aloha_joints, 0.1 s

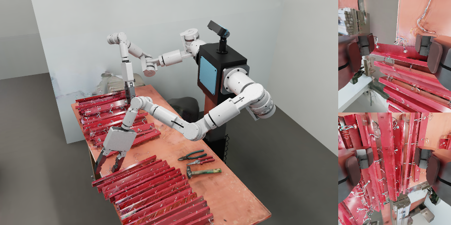R joints 164 -74 67 66 -117 119 -149, 514 -255 176, 3 43 -90, -2 90 43, 100. L joints -142 -101 147 -61 -11 87 26, 787 189 46, 49 10 -86, -86 -13 -50, 101. Camera 871 1474 1298, -28 -78 -56, -94 34 0
[-2.486, -1.757, 2.563, -1.068, -0.186, 1.522, 0.453, 0.99, 2.854, -1.291, 1.169, 1.151, -2.036, 2.077, -2.604, 0.99]

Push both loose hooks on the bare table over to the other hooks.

[-2.483, -1.754, 2.564, -1.071, -0.185, 1.521, 0.453, 0.99, 2.852, -1.295, 1.168, 1.154, -2.033, 2.080, -2.602, 1.00]
